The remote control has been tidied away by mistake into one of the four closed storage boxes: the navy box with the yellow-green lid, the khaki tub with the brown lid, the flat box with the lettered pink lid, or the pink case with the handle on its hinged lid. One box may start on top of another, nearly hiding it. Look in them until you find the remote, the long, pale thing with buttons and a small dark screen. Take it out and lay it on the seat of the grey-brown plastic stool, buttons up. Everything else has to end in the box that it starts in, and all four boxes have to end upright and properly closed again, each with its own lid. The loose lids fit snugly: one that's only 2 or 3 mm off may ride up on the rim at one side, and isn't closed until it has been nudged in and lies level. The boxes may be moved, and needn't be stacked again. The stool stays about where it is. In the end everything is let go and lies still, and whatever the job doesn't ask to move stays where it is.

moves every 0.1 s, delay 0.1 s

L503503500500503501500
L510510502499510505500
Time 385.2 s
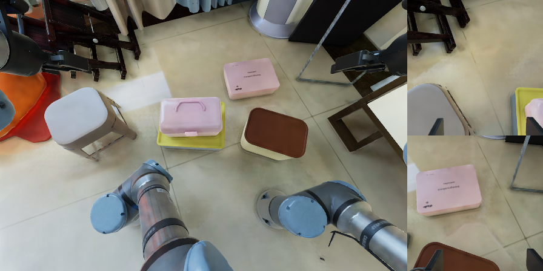C572 R593586323502587548600499499087 L414588325503588548600497500088

L520520504497522512500
L533532505496535519500
L546544506495548526500
L558553504494559532500
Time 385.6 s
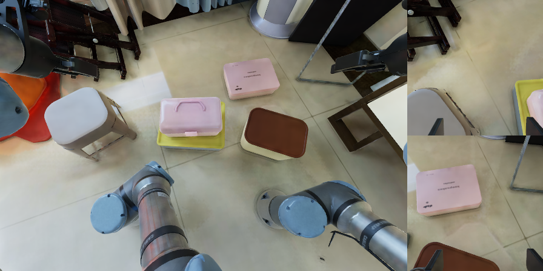C572 R593586323502587548600499499087 L419594325502589545598508479088

L568559501494567536500
L574561497495571538500
L576560493496572539500
L574556489498570537500
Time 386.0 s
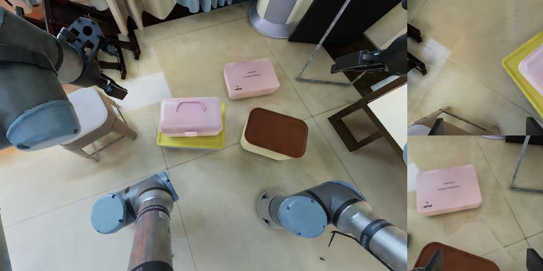C572 R593586323502587548600499499087 L435608326499592540566531431088

L568550486499564534500
L558541485500554529500
L543530487500541522500
L528519491500526514500
